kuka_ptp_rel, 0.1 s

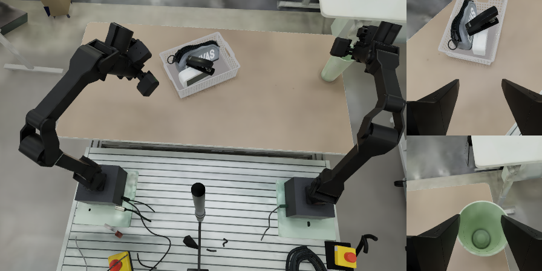R joints -14 108 92 -23 -9 -2, 527 -516 195, 77 -4 -63, -11 -99 -6, 52. L joints -28 87 90 -59 5 19, 332 216 249, 46 -34 -82, -72 -69 -11, 54. Camera -164 1 965, 37 2 -93, 6 -100 1

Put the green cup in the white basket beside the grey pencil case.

R: PTP_REL {A1 -0.68, A2 -0.62, A3 -0.88, A4 0.48, A5 0.33, A6 0.22}
L: GRIP(55.4)
